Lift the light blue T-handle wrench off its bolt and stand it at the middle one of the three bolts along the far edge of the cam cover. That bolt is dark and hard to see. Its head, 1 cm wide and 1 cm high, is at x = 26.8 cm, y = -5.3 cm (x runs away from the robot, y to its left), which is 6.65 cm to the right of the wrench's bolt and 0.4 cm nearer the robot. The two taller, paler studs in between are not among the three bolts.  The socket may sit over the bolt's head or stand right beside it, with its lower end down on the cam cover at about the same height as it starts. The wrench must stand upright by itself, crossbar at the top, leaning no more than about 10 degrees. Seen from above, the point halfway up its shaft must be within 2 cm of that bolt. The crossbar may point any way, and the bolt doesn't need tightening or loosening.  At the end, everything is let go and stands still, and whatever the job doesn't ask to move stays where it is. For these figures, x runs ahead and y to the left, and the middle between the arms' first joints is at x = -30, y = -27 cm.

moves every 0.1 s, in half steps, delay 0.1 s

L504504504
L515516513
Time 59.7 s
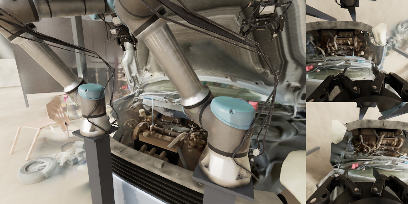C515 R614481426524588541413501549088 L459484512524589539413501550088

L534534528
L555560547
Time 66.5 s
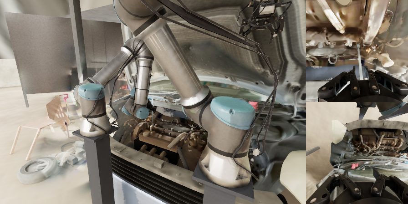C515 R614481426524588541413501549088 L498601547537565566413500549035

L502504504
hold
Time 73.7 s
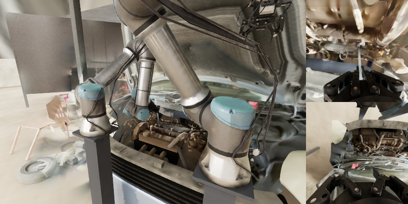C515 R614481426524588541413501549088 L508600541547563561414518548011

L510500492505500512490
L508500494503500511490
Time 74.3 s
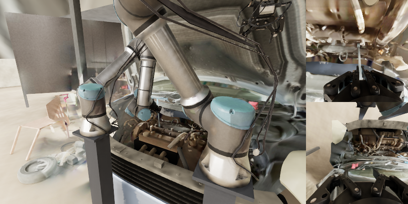C515 R614481426524588541413501549088 L510600540543564564413510548011

L507500495505500510490
L507500495503500508490
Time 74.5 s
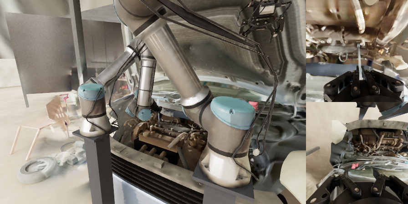C515 R614481426524588541413501549088 L511600539542564564413508548011

L505500497505500507490
L505500497505500507490
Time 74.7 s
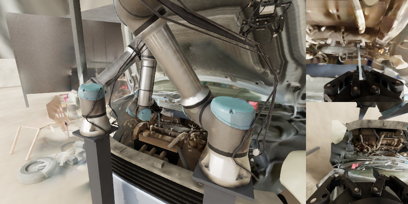C515 R614481426524588541413501549088 L511600539541564565413506548011

L505500497505500507490
L505502497505500507490
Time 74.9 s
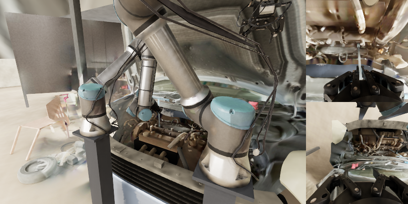C515 R614481426524588541413501549088 L511600539540564565413505548011

L505502497503500508490
L504502498503500508490
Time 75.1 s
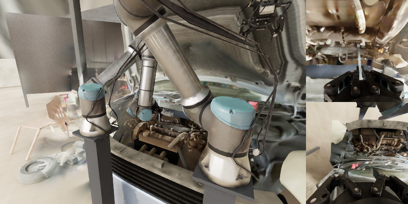C515 R614481426524588541413501549088 L512600539539564566413503548011

L503504497503500505490
L501504499
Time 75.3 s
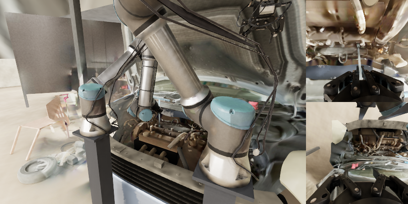C515 R614481426524588541413501549088 L512601538538565566413502548011

hold
hold
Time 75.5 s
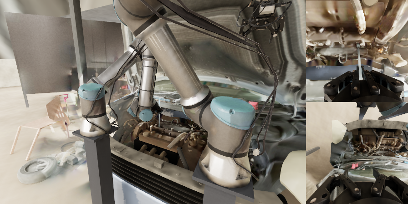C515 R614481426524588541413501549088 L512601538538565567413501548011

hold
hold
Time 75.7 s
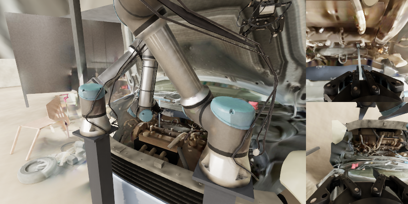C515 R614481426524588541413501549088 L512601538537564567413501549011

hold
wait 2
L500500500500500500521
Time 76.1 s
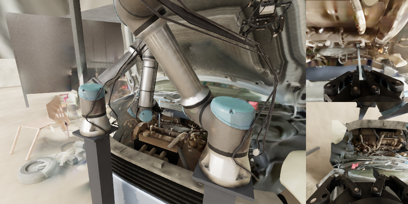C515 R614481426524588541413501549088 L512601538537564567413500549011

L500500500500500500521
L500500500500500500521
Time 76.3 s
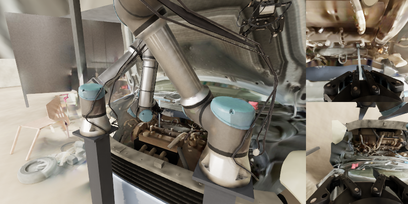C515 R614481426524588541413501549088 L512601538537564567413500549011

L500500500500500500521
L500500500500500500515
